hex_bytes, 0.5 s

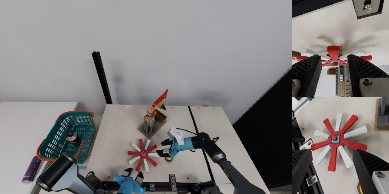R 108 694 272, -75 65 12, 47 41 78, 67. L -36 778 168, 24 71 66, -94 -1 35, 39. Camera 853, 2 71 70, 100 -3 0

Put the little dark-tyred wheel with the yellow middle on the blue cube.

5D288E8776AD5988DF4827FC7FC80580080080096B
